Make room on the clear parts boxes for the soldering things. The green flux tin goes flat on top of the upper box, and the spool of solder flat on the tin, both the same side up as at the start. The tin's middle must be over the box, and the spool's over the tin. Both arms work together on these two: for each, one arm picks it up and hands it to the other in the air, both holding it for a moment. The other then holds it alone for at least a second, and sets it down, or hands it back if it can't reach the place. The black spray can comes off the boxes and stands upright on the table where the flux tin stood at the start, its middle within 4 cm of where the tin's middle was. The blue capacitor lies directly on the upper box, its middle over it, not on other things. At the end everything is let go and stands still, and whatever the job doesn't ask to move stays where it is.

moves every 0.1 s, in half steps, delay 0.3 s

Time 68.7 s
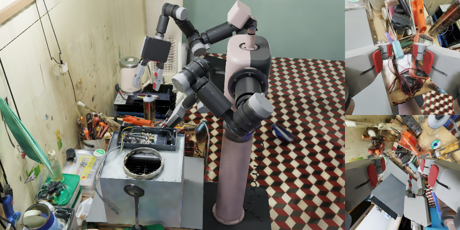C534 R463747683473592470584538539106e528697731 L485797648454583531535485592066e525664577

L500510488502492498500e505500505
L499504494e502498502
hold
hold
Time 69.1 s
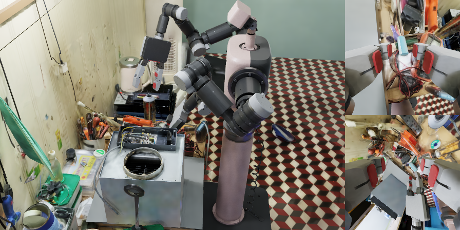C534 R463747683473592470584538539106e528697731 L485800644454584528524482595066e526665579

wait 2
L493506505e499508504
L476526517498498500500e491534509
L461550526e482564515
L461566526498496498500e482582517
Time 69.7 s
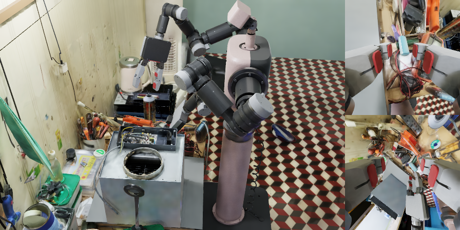C534 R463747683473592470584538539106e528697731 L484801644453584528524482595066e526668580

L466574519494494499500e490590517
L482568513496496499500e498580514
L495546505e501548508
L498518500e503518504
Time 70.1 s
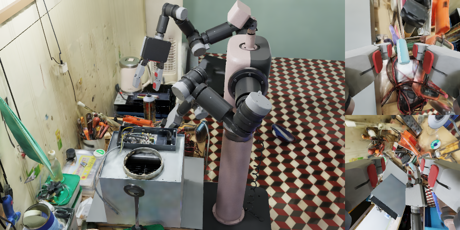C534 R463747683473592470584538539106e528697731 L475813649452585524522485596066e524679582

hold
hold
hold
hold
